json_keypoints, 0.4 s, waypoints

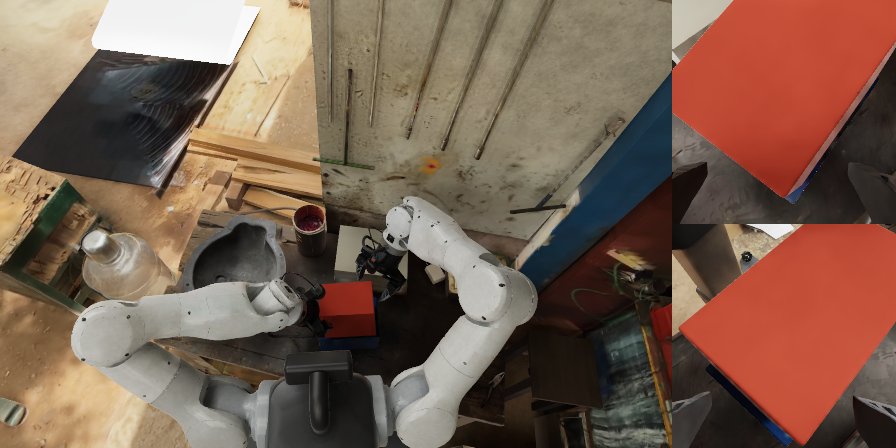R 332 -138 272, -36 35 -87, 76 64 -6, 80. L 262 9 266, 21 -40 -89, -83 -56 5, 80. Camera -99 -34 1329, 52 -1 -86, -4 -100 -1
{"right": {"points": [374.9, -180.1, 375.7, 293.8, -170.2, 274.8, 369.9, -106.1, 269.1]}, "left": {"points": [236.2, 56.6, 373.6, 220.8, -18.9, 269.0, 303.0, 37.1, 264.0]}}

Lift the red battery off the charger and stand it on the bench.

{"right": {"points": [361.6, -165.2, 350.5, 281.2, -158.0, 248.6, 357.0, -93.7, 242.1]}, "left": {"points": [248.2, 40.3, 349.8, 231.4, -33.3, 244.1, 313.6, 22.7, 239.0]}}
